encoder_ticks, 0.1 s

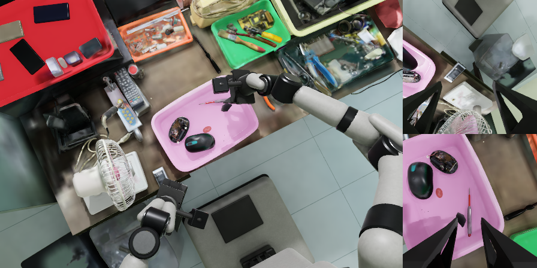R joints -36 43 -44 -92 13 31 -49, 517 -124 77, 18 52 -84, 95 -32 0, 41. L joints -43 83 -62 -141 -29 4 -71, 296 174 143, -3 -1 -100, -69 73 2, 89. Camera 320 58 1102, 12 -6 -99, -46 -89 0
1641,2535,1551,1000,2200,2398,1492,41,1558,2991,1339,440,1720,2092,1237,89

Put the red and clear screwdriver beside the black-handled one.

1643,2501,1542,1041,2164,2393,1492,33,1558,2991,1339,440,1720,2092,1237,90
